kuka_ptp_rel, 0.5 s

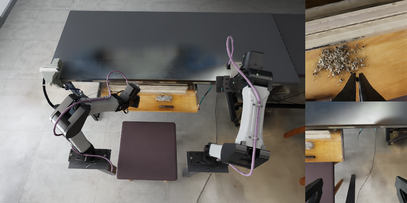R joints -12 75 90 -78 -5 -12, 275 -355 300, 46 -1 -89, 1 -100 2, 90. L joints -40 98 49 -8 -15 -22, 328 97 54, 57 -13 -81, -23 -97 0, 4. Camera -160 -33 977, 46 2 -89, 3 -100 -1

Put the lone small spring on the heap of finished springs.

L: PTP_REL {A1 4.74, A2 0.91, A3 -5.96, A4 14.14, A5 0.59, A6 5.36}
L: GRIP(0.0)
